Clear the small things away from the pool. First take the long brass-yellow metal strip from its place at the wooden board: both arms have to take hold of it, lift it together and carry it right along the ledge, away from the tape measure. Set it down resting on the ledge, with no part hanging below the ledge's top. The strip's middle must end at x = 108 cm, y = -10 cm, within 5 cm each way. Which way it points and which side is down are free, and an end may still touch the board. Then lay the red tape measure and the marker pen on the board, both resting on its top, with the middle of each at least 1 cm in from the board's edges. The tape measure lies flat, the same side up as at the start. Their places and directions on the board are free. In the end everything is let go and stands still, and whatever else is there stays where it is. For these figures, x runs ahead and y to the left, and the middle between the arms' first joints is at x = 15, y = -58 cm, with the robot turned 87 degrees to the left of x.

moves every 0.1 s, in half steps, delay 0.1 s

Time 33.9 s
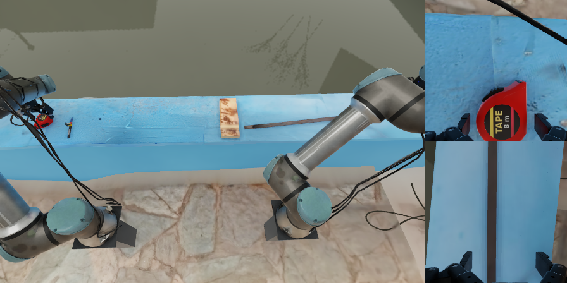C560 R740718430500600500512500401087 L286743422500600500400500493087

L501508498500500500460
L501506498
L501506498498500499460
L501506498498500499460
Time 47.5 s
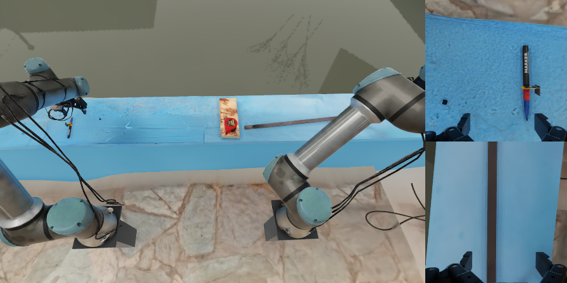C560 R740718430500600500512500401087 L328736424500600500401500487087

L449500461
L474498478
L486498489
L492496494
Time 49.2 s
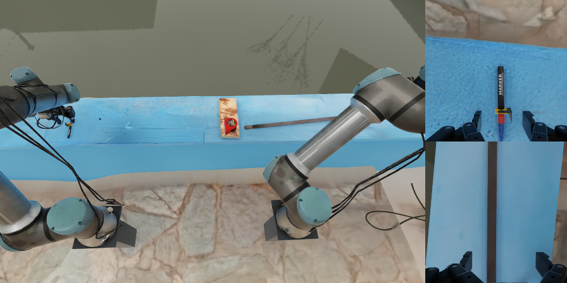C560 R740718430500600500512500401087 L320738414500600500401500485053

L503526477500498500488
L500532487500498500488
L499536494
L500536497
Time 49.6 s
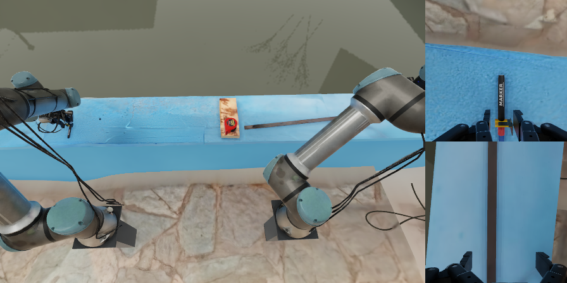C560 R740718430500600500512500401087 L320741411500600500401500484035

L500532497
L500522500
L500516500
L500510500500500500465
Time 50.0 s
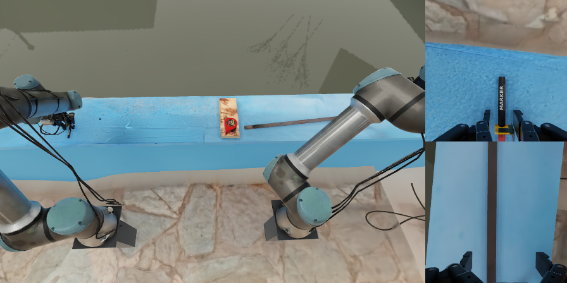C560 R740718430500600500512500401087 L320744411500600500401500484035

L500506500500500500465
L500504500500500500465
hold
L500504500500500500478
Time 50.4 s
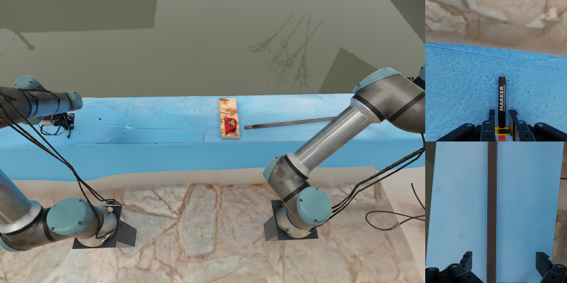C560 R740718430500600500512500401087 L320745411500600500401500484010

L500502500500500500490
L500502500500500500490
L500502500500500500490
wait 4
L500476500
L500450500
L500402500
L499358502
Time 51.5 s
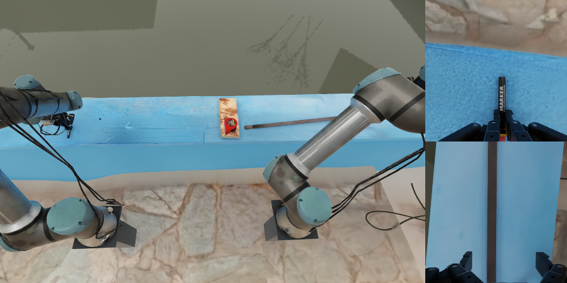C560 R740718430500600500512500401087 L320743411500600500401500484010

L499376502
L500408500
L500444500
L500470500
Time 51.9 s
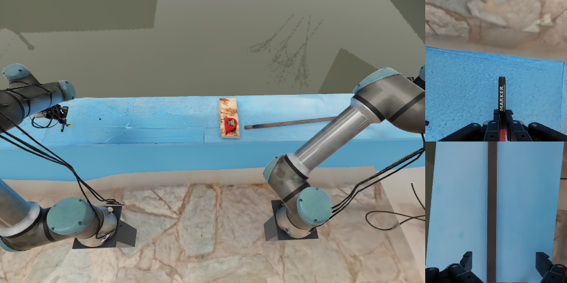C560 R740718430500600500512500401087 L320730411500600500401500484010

L500482500
L499490502
L499492502
hold
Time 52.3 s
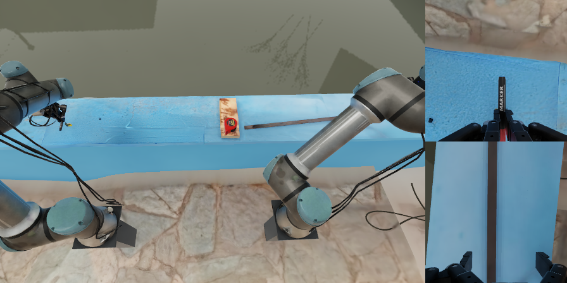C560 R740718430500600500512500401087 L320727411500600500401500484010

hold
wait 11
L510500510500504500490
L535500539500510500490
L578498585500524500490
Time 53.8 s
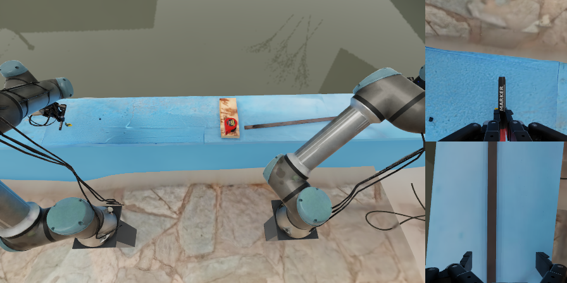C560 R740718430500600500512500401087 L320727411500600500401500484010

L637494639500538500490
L704494683500554500490
L679494654500546500490
L737496674500556500490
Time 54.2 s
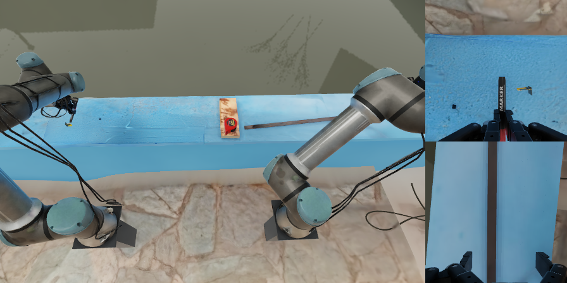C560 R740718430500600500512500401087 L337727428500600500400500501010

L685498628500544500490
L756500648500556500490
L703500609500544500490
L788502625500558500490
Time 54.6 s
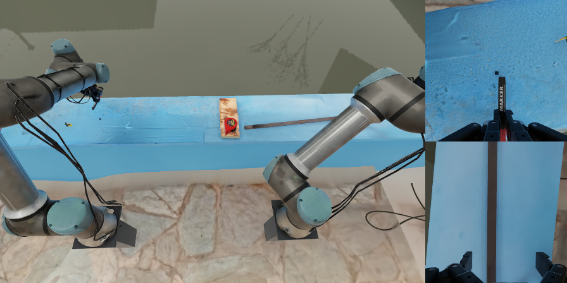C560 R740718430500600500512500401087 L363727445500600500402500521010

L729502590500546500490
L819504597500560500490
L752504568500546500490
L841508560500560500490
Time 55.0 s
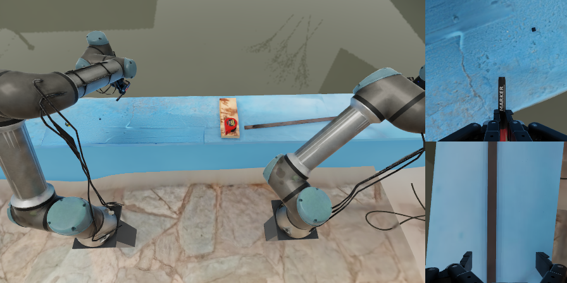C560 R740718430500600500512500401087 L390727456500600500408500539010

L768506539500548500490
L703504524500536500490
L774508507500548500490
L712508501500536500490
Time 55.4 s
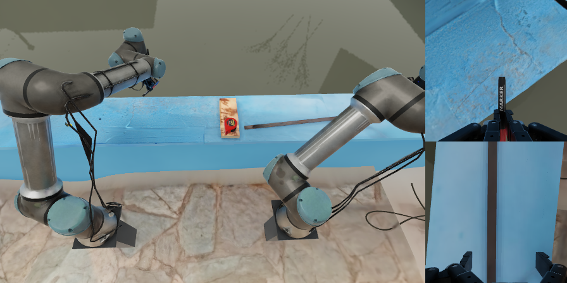C560 R740718430500600500512500401087 L423728462500600500418500557010

L813512478500554500490
L751510475500542500490
L822516446500554500490
L747512452500542500490
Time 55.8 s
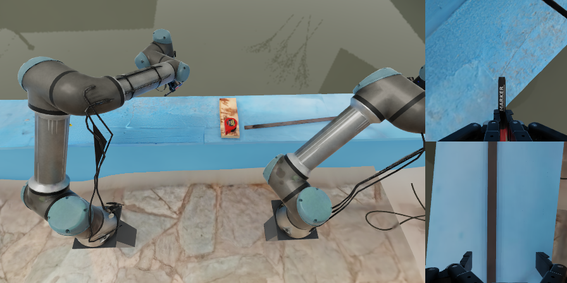C560 R740718430500600500512500401087 L454729461500600500430500571010

L798516421500550500490
L725512434500538500490
L757516408500544500490
L692512424500534500490
